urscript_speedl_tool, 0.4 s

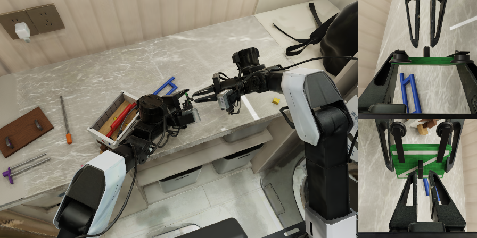R 59 590 437, -93 37 -4, -33 -76 56, 15. L 30 597 427, 62 28 73, 33 76 -56, 66. Camera 675, 0 85 52, 100 0 0

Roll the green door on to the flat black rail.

speedl(in_tool([0.000, 0.001, 0.026, 0.00, 0.00, 0.00]), a=5) # right
rq_move(218) # right
speedl(in_tool([0.000, 0.000, 0.000, 0.00, 0.00, 0.00]), a=5) # left
rq_move(193) # left
